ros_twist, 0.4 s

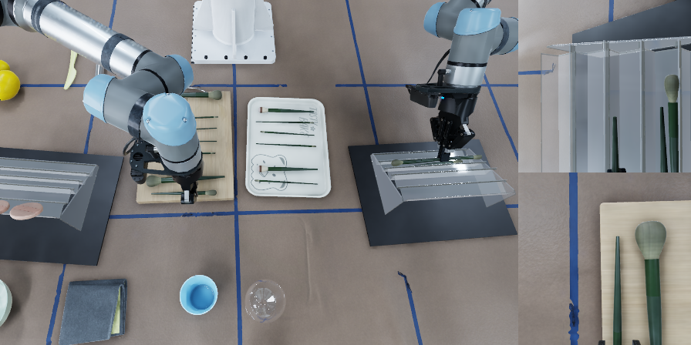R 550 -111 54, 0 0 -100, -100 1 0, 27. L 507 499 108, 65 2 -76, -76 -4 -65, 7. Camera 847 -13 808, -40 8 -91, 6 100 6

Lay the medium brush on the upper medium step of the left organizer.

right_twist: {linear: {x: 0.000, y: 0.000, z: -0.032}, angular: {x: 0.00, y: 0.00, z: 0.01}}
right_gripper: {position: 0.019}
left_twist: {linear: {x: 0.012, y: -0.002, z: -0.036}, angular: {x: 0.00, y: 0.00, z: 0.00}}
left_gripper: {position: 0.000}
